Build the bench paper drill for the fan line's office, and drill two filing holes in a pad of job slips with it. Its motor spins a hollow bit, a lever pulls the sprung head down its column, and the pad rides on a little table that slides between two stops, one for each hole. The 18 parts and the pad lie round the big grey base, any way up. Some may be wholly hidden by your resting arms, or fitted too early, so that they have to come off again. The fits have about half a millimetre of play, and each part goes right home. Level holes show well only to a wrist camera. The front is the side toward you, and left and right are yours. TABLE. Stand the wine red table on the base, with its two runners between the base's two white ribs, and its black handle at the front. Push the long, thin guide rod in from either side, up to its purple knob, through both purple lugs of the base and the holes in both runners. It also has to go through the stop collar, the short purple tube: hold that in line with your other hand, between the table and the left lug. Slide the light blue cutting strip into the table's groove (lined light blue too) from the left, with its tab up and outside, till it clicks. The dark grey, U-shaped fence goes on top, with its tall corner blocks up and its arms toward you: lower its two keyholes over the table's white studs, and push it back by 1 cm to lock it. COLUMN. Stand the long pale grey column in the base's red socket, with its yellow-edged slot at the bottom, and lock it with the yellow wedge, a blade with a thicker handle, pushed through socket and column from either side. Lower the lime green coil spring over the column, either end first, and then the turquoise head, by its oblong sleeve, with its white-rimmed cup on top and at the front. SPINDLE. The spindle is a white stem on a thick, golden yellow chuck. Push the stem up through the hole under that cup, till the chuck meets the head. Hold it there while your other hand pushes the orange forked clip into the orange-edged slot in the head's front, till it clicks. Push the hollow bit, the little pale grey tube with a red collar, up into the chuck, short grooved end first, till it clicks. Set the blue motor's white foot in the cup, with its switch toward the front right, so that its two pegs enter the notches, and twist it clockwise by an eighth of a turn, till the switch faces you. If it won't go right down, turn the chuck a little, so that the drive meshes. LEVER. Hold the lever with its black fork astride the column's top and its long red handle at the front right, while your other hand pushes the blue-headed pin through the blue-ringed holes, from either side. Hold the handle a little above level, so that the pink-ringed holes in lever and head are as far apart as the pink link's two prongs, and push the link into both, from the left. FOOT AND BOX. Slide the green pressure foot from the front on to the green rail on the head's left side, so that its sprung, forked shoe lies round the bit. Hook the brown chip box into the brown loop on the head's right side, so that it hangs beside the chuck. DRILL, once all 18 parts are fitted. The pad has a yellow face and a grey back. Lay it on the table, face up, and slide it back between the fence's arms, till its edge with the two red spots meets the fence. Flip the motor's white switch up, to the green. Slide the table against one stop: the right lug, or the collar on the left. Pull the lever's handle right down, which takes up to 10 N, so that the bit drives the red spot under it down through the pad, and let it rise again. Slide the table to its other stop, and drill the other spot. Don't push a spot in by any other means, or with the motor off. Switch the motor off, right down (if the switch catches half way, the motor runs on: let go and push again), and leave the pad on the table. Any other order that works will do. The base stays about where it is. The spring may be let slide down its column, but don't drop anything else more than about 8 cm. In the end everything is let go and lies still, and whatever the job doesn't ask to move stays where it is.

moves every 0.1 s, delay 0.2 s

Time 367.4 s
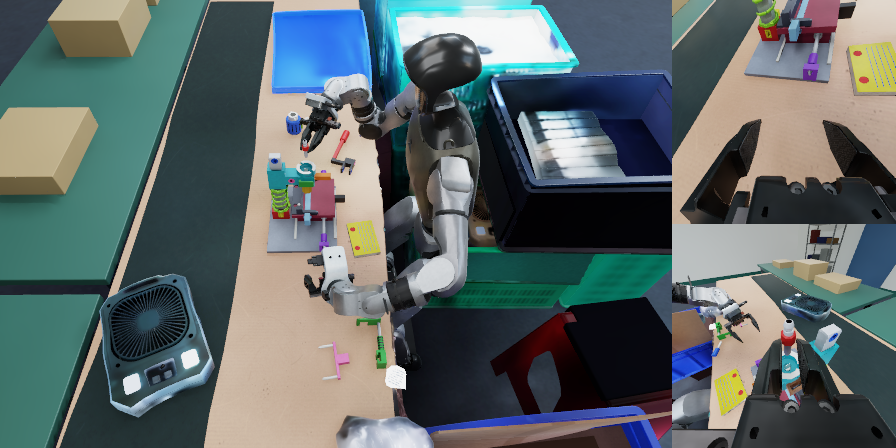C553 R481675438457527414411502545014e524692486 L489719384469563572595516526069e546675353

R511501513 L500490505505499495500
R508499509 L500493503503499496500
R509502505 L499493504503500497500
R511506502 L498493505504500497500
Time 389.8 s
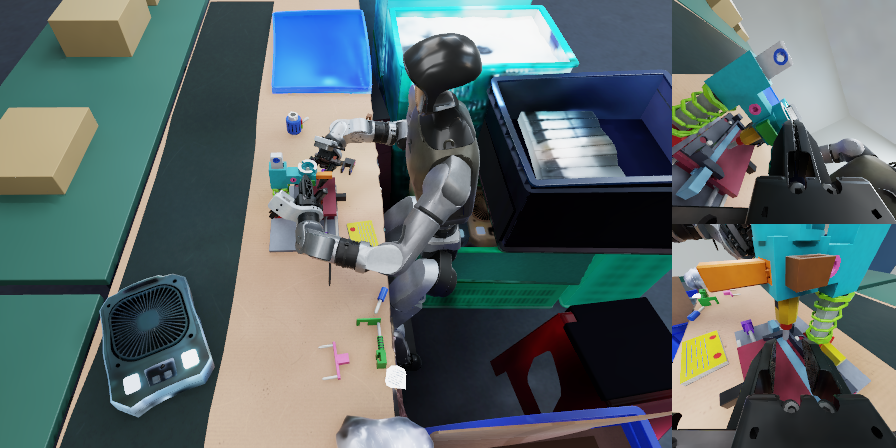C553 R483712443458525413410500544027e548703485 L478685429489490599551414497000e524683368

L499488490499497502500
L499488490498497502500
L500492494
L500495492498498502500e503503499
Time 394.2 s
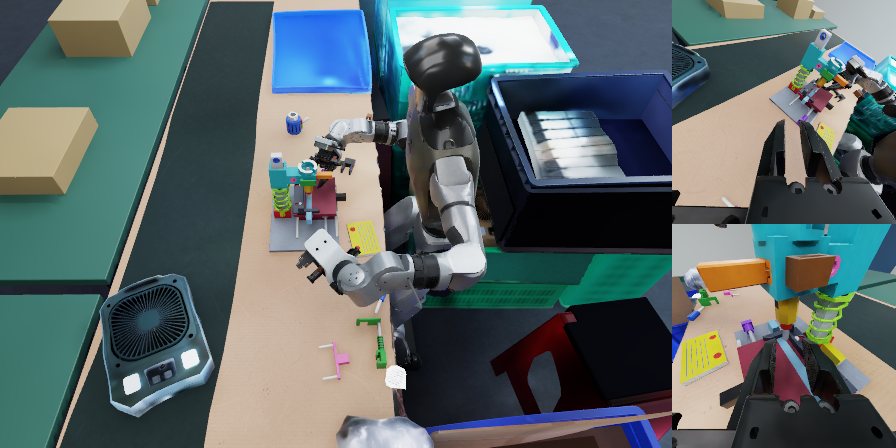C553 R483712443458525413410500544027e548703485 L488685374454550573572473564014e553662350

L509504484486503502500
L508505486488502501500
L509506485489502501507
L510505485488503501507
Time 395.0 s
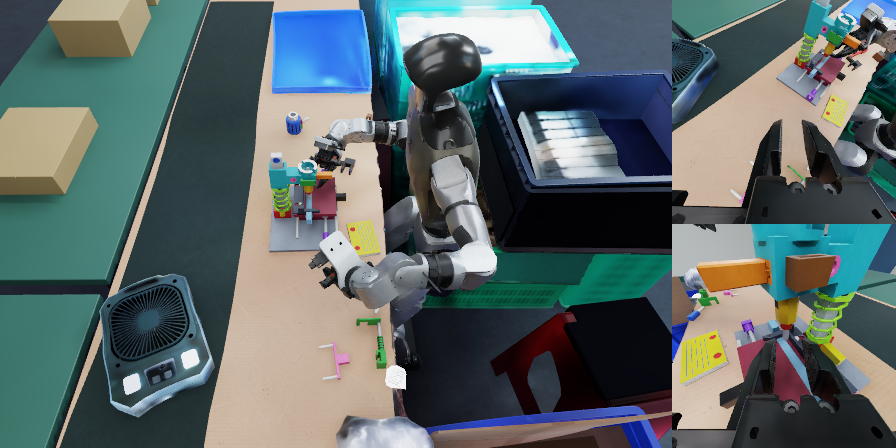C553 R483712443458525413410500544027e548703485 L494686367458564564578490562020e557661350

L512507484487505500500e507493501
L511507486488504499500e507492501
L510505486488505499505
L509504486488505500505
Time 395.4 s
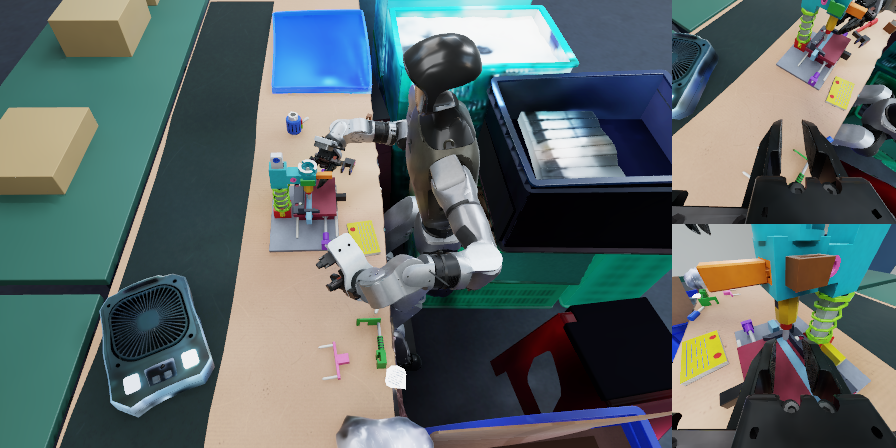C553 R483712443458525413410500544027e548703485 L499688363463573557582497557020e560660350

L513507484487506499500
L511508486488504499500
L512508486488505498500
L513509487488506497500e506491501
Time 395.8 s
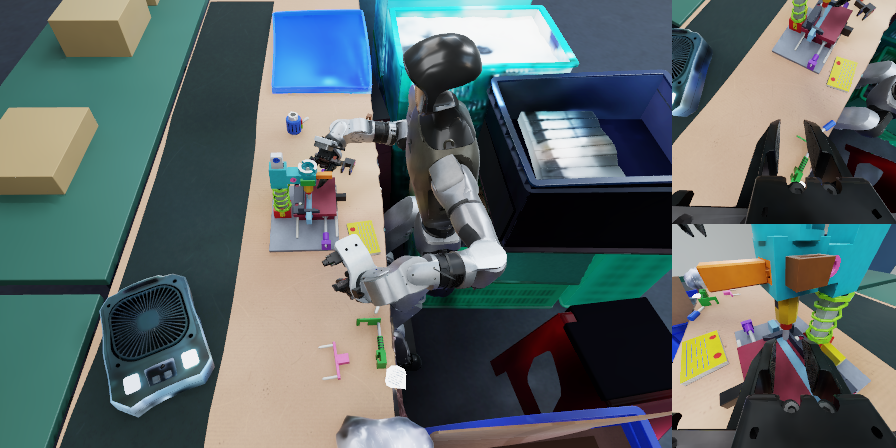C553 R483712443458525413410500544027e548703485 L502689359466579551586505551025e561659350

L514510485488506497500e507490501
L510507488490505498500
L507505488490505500505
L511510487489506498505
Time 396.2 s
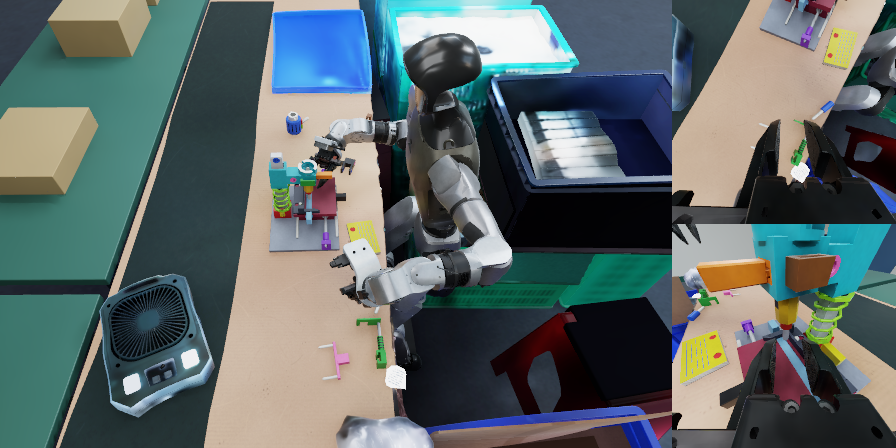C553 R483712443458525413410500544027e548703485 L506692357473586544590507542025e563657351

L514512486488507497500
L513511487490505497500e505491502
L512511488490505496500e504489502
L510510489490506497500
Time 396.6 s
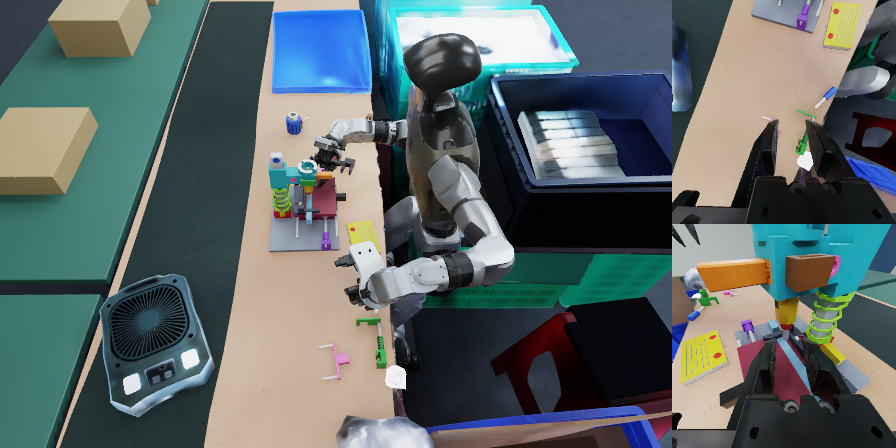C553 R483712443458525413410500544027e548703485 L510695353478591536593509535029e564657351

L508509491491507499500
L512513488490507496500
L513515489491506496500
L513517489491505495500
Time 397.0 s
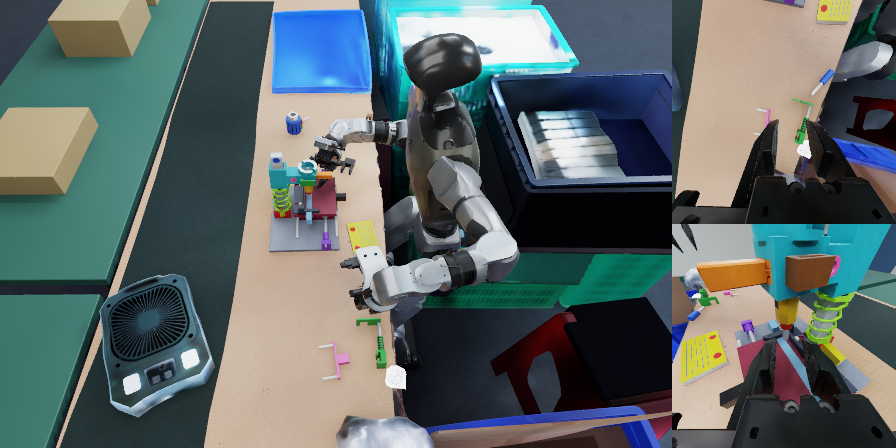C553 R483712443458525413410500544027e548703485 L513697351483594529596510525029e565655351

L513518489491505495500e501491501
L513519489491505495500e500490501
L510514490492505497500
L505512492494505499500
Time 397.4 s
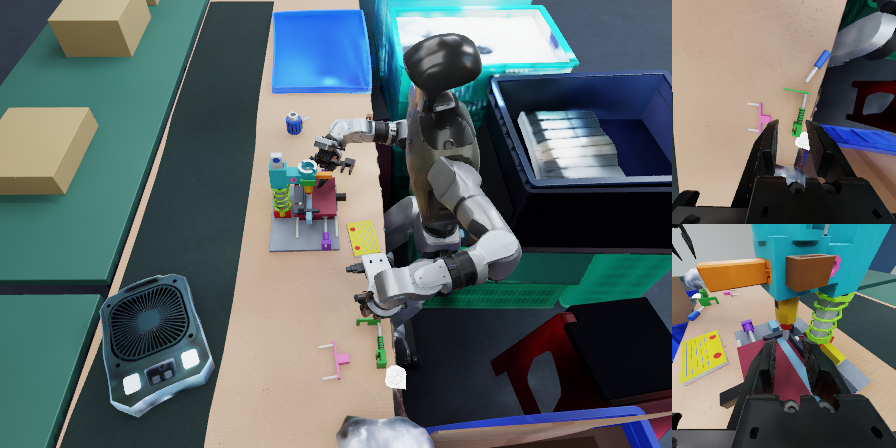C553 R483712443458525413410500544027e548703485 L516702349489597523598506519029e566654351

L508516492494504497500
L511520492494503495500
L511520491494503495500
L510519492495503496500
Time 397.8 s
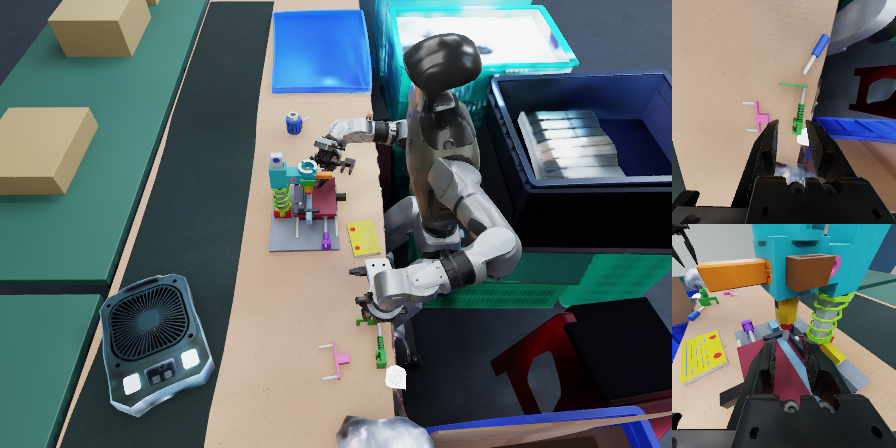C553 R483712443458525413410500544027e548703485 L517706348491598517599507512029e565652352

L510517493495503496500
L511516492496501496500
L511515492496501496500
L510512493497501496500
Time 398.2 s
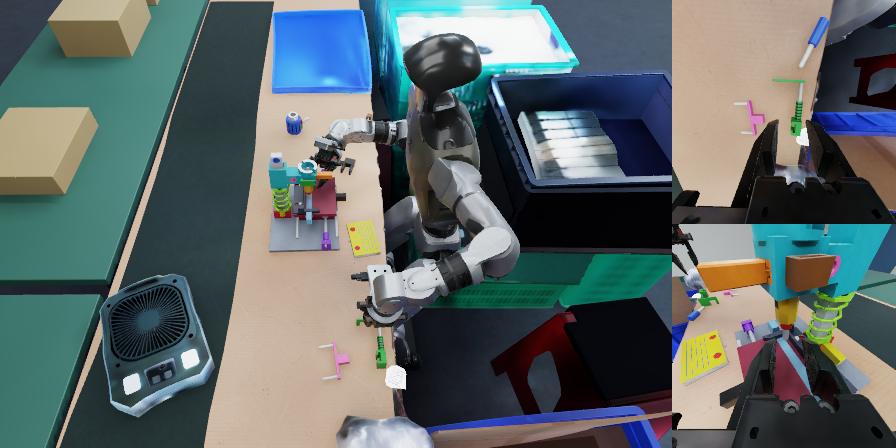C553 R483712443458525413410500544027e548703485 L519712347494599513600505507029e564652351

L509511492496500497500
L508511493497500497500
L508512494497500497500
L508512494498500497500
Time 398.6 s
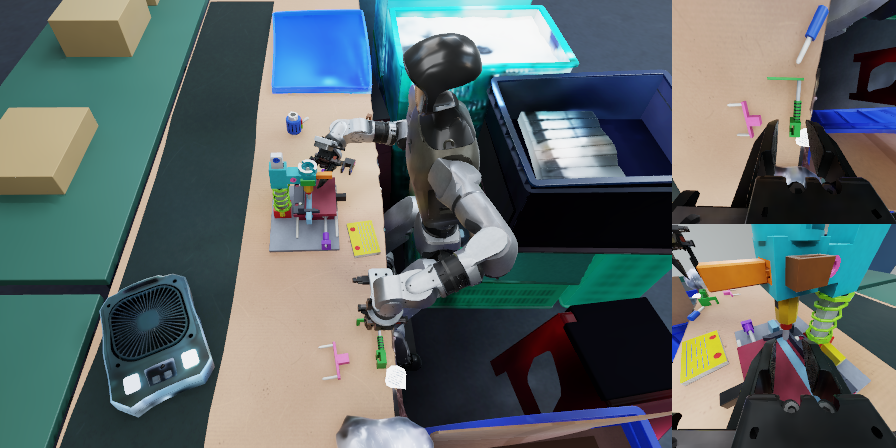C553 R483712443458525413410500544027e548703485 L519714347495599511600504505029e563652351

L509511493497499497500
L509510493497499497500
L509509493497499497500
L508510494498500497500
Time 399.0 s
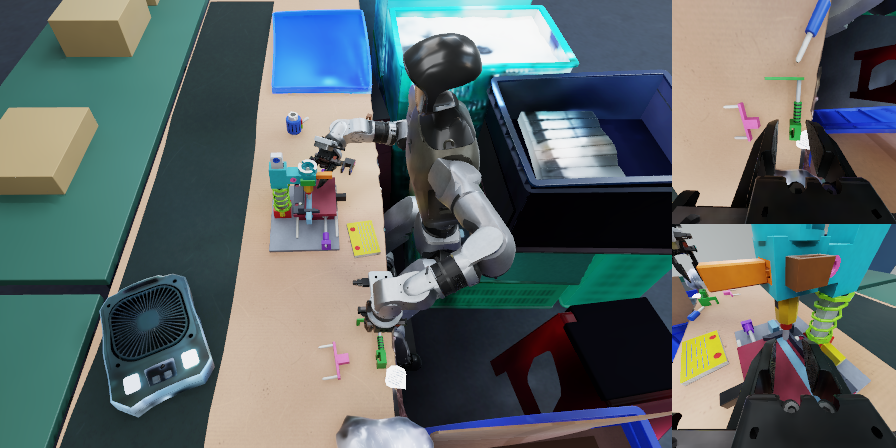C553 R483712443458525413410500544027e548703485 L519717347496599511600504504029e562652351

L508510494498500497500
L509510494498500497500
L509509494498499497500
L509509494498499497500
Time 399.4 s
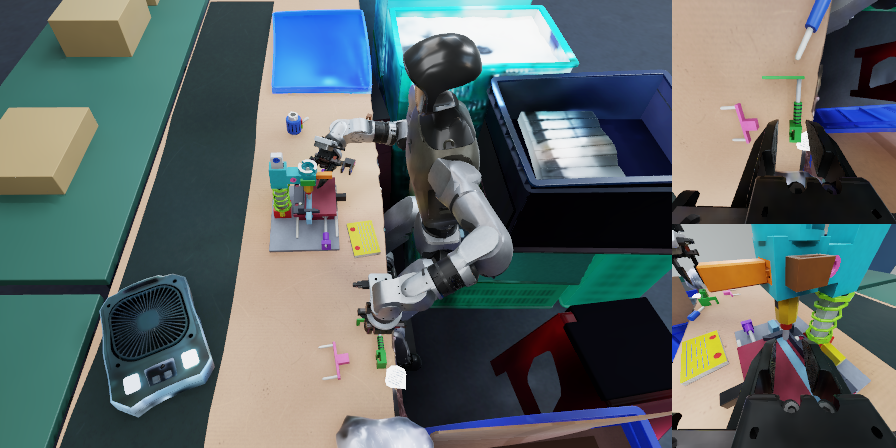C553 R483712443458525413410500544027e548703485 L520719347497599510600503503029e560651351

L509509493498499497500
L509510493498499497500
L509508494498499497500
L509506494498499497500
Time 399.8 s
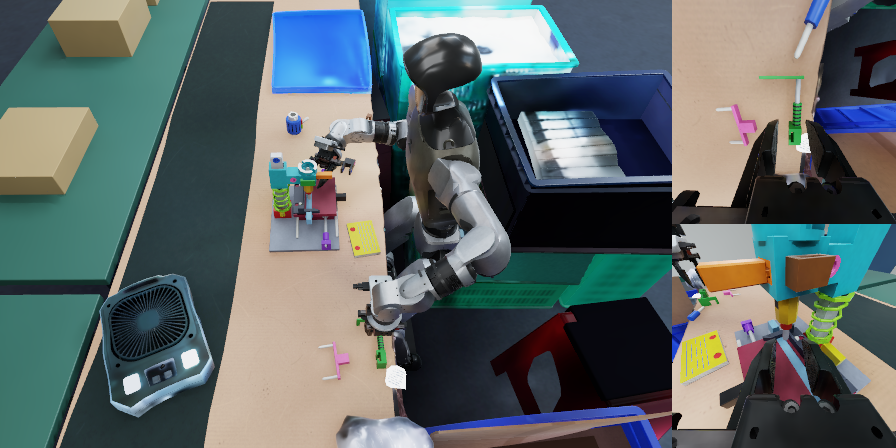C553 R483712443458525413410500544027e548703485 L520721346497600509600503502029e559651351

L508505494
L509504495498499498500
L508504494
L508504494
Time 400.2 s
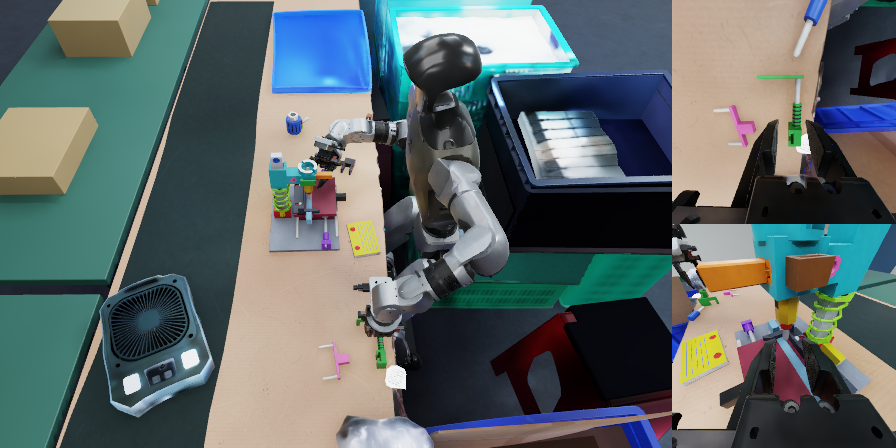C553 R483712443458525413410500544027e548703485 L520722346498600509600502502029e559651351

L505502496
L504502497
L503501498
hold
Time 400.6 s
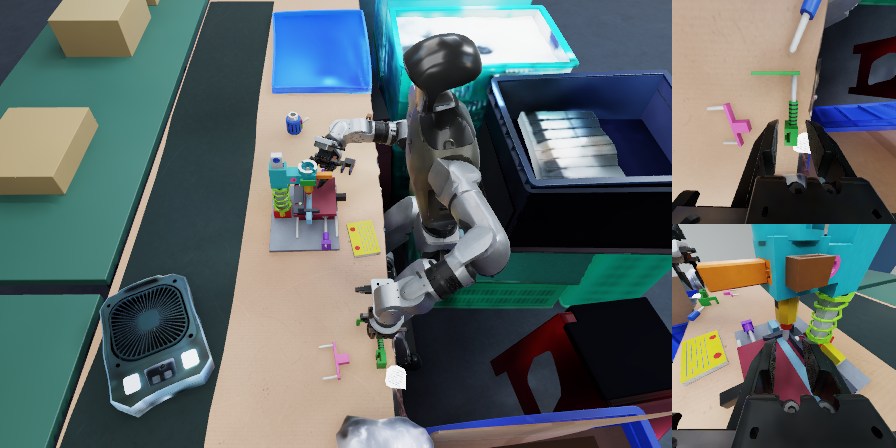C553 R483712443458525413410500544027e548703485 L522722345499600507600501503029e559651351

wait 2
L500506501
L500512501
L501516502
L500513503
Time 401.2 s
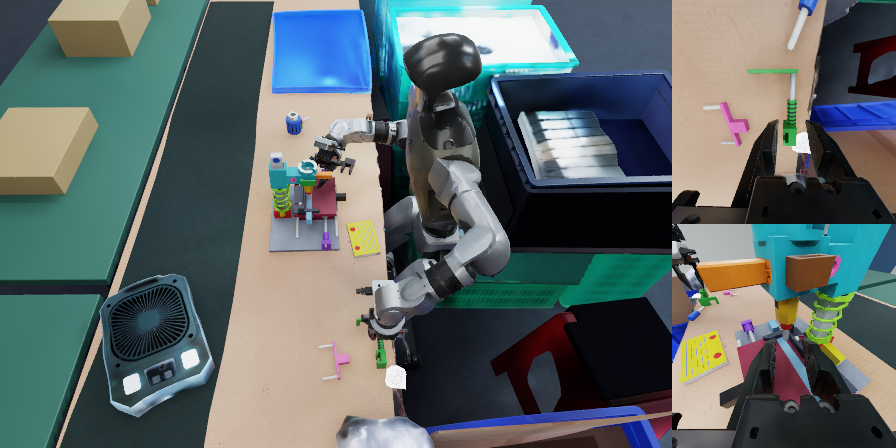C553 R483712443458525413410500544027e548703485 L522724345499600506600501501029e558651351

L500512503
L500512502
L501510501
L501509501
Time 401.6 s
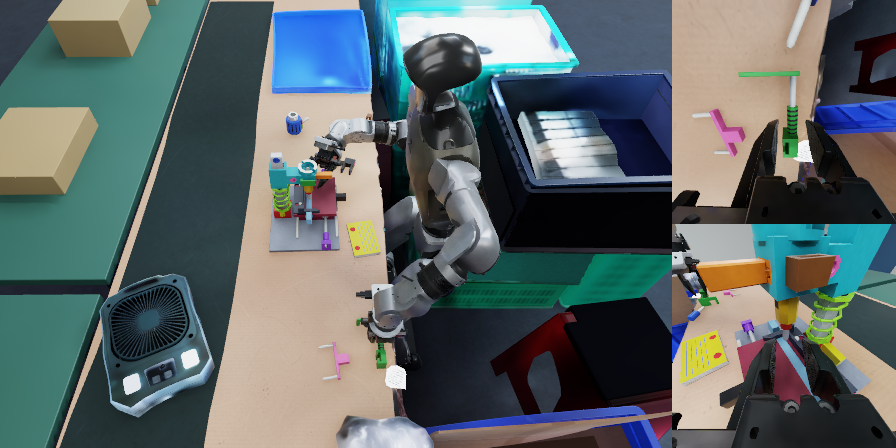C553 R483712443458525413410500544027e548703485 L522729346500600506600500501029e553650352

L500509501
L500510501
L500506500
L499502500
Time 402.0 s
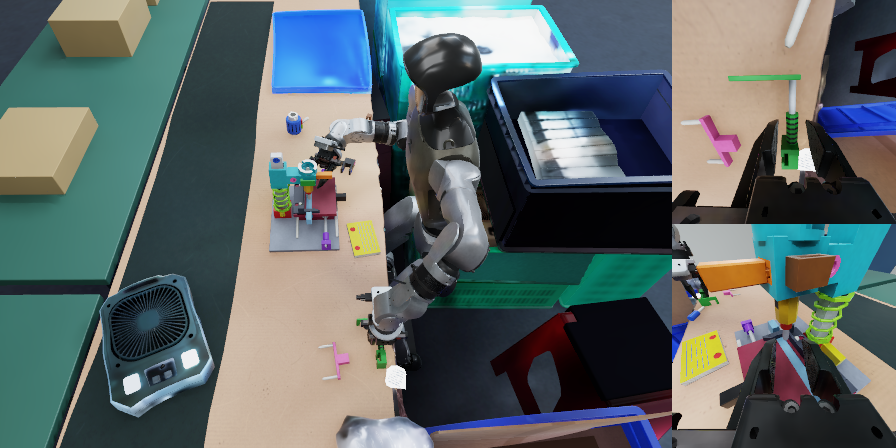C553 R483712443458525413410500544027e548703485 L522732346500600507600500501029e549650353

hold
hold
L500500499501498500470
L500500499501498500470
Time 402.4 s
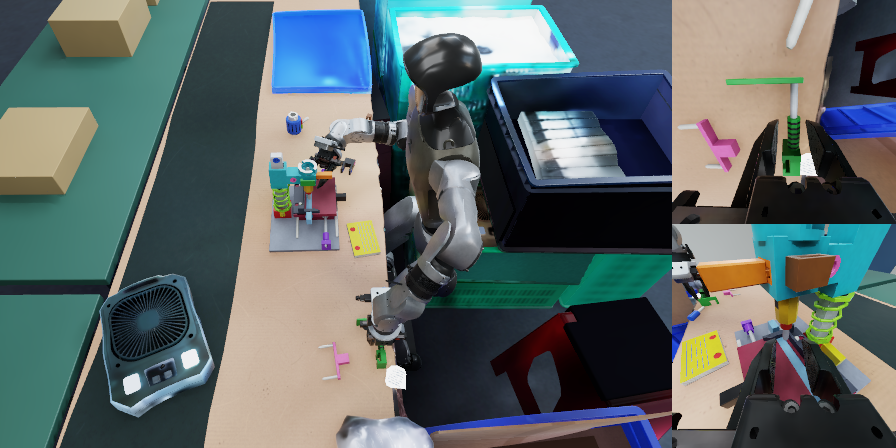C553 R483712443458525413410500544027e548703485 L522733346500600507600500501029e547650353

L501500499501499500485
L501500500500500500488
L501500500500500499488
L500501500500500499488
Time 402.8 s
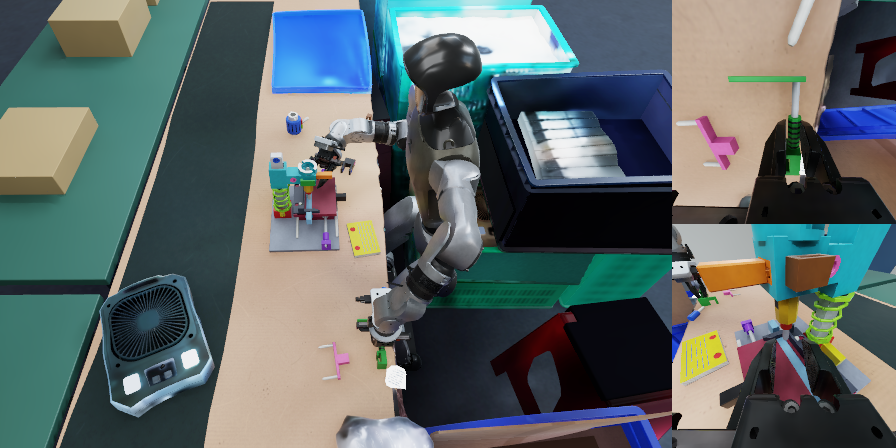C553 R483712443458525413410500544027e548703485 L522733346499600508600501502012e547650353

L500495500
L500488500
L500487500
L502487500
